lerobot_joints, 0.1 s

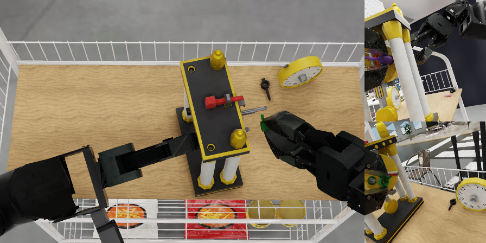R joints -9 -19 3 -97 -136 29 -54, 553 -105 167, 58 66 -47, -51 -15 -85, 15. L joints -67 35 -110 -67 -41 -14 49, 534 -6 164, 31 -95 4, 29 5 -96, 12. Camera 238 30 1025, 35 0 -94, 1 -100 0
{"right_j1.pos": -9.3, "right_j2.pos": -18.9, "right_j3.pos": 3.4, "right_j4.pos": -96.6, "right_j5.pos": -135.7, "right_j6.pos": 28.7, "right_j7.pos": -54.3, "right_grip.pos": 16, "left_j1.pos": -66.9, "left_j2.pos": 35.3, "left_j3.pos": -110.0, "left_j4.pos": -67.3, "left_j5.pos": -41.2, "left_j6.pos": -13.9, "left_j7.pos": 49.4, "left_grip.pos": 13}

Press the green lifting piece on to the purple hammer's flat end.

{"right_j1.pos": -9.2, "right_j2.pos": -19.5, "right_j3.pos": 5.0, "right_j4.pos": -97.2, "right_j5.pos": -136.3, "right_j6.pos": 27.5, "right_j7.pos": -53.4, "right_grip.pos": 9, "left_j1.pos": -66.9, "left_j2.pos": 35.3, "left_j3.pos": -110.0, "left_j4.pos": -67.3, "left_j5.pos": -41.2, "left_j6.pos": -13.9, "left_j7.pos": 49.4, "left_grip.pos": 0}
